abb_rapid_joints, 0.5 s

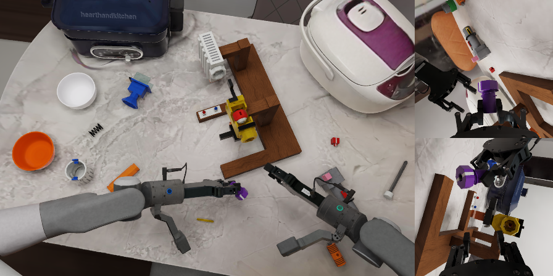R joints 103 82 -137 -125 -32 -8 -8, 369 -101 158, 49 78 -38, 8 40 91, 42. L joints -51 62 85 -123 60 -11 -1, 327 -10 128, 30 -88 -36, 30 45 -84, 19. Camera 178 29 949, 30 5 -95, 16 -99 0
T_ROB_R: MoveAbsJ [103.2,82.4,-137.2,-125.3,-31.6,-8.1,-7.8], vmax, fine, tool0;
T_ROB_R: g_MoveTo 41.7;
T_ROB_L: MoveAbsJ [-50.9,62.2,85.4,-122.9,60.1,-11.2,-1.5], vmax, fine, tool0;
T_ROB_L: g_MoveTo 19.2;

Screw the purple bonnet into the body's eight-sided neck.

T_ROB_R: MoveAbsJ [70.6,58.8,-128.4,-114.3,-48.7,20.5,-41.6], vmax, fine, tool0;
T_ROB_R: g_MoveTo 42.5;
T_ROB_L: MoveAbsJ [-44.7,79.1,84.5,-118.4,39.7,-18.9,21.4], vmax, fine, tool0;
T_ROB_L: g_MoveTo 0.0;
